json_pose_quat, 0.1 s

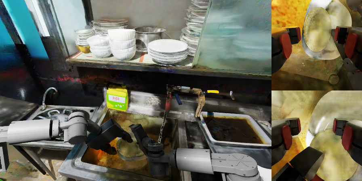R 713 11 53, 64 19 -74, -61 -46 -65, 106. L 623 96 72, 29 -33 -90, 36 -83 42, 106. Base. Head 0 35. Camera 131 0 876, 81 1 -58, 1 -100 0
{"right": {"position": [0.713, 0.011, 0.053], "rotation": [0.257, -0.817, 0.452, -0.250], "gripper": 0.106}, "left": {"position": [0.623, 0.096, 0.072], "rotation": [0.199, 0.951, 0.209, 0.107], "gripper": 0.106}, "base": [0.000, 0.000, 0.000], "head": [0.000, 0.618]}

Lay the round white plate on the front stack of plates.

{"right": {"position": [0.712, 0.012, 0.053], "rotation": [0.267, -0.811, 0.462, -0.242]}, "left": {"position": [0.623, 0.097, 0.072]}}
